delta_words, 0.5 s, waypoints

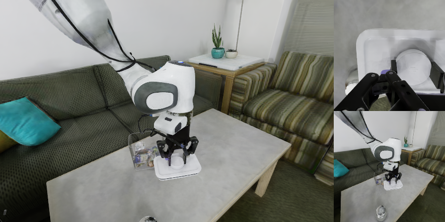R 25 445 435, -3 100 -2, 98 4 18, 51. Camera 616, -1 48 88, 100 2 0

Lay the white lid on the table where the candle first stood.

R right 31 down 74 near 9 tipaway 2 tipright 1 close 17
